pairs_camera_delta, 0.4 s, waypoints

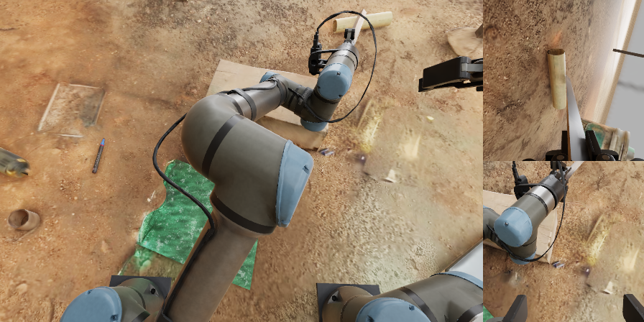R 336 -122 417, 2 -7 100, 100 -1 -2, 88. L 343 -371 820, 39 -62 68, -10 -76 -64, 17. Camera 834, -2 -42 -91

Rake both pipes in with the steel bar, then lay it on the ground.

L: position x=+2 y=+21 z=-17 rotation rx=+0.1 ry=+0.0 rz=+0.2 grip=-16
